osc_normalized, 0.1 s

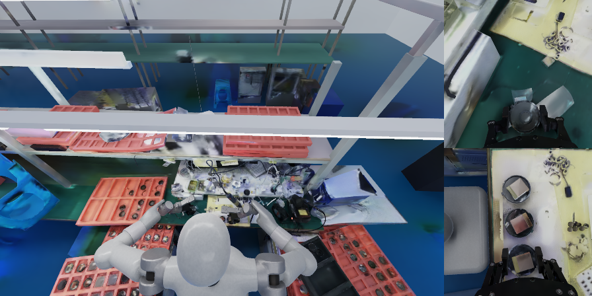R 345 -73 29, 4 52 -85, 100 0 4, 37. L 412 204 18, 32 -51 -80, -87 -49 -3, 44. Camera -56 -49 1276, 65 3 -76, 3 -100 -1

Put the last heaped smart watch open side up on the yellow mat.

[0.000, 0.000, 0.000, 0.000, 0.000, 0.000, -0.09, 0.006, -0.001, 0.005, -0.001, -0.008, -0.001, 0.05]
